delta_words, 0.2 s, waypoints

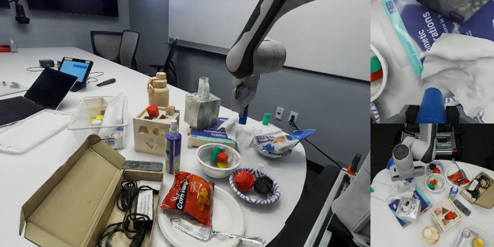R 241 295 717, 11 99 -4, 51 -2 86, 26. Camera 459, 3 44 90, 100 -6 0

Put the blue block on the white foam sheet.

R right 27 down 1 away 23 tipnear 1 cw 5 tipleft 1 close 7
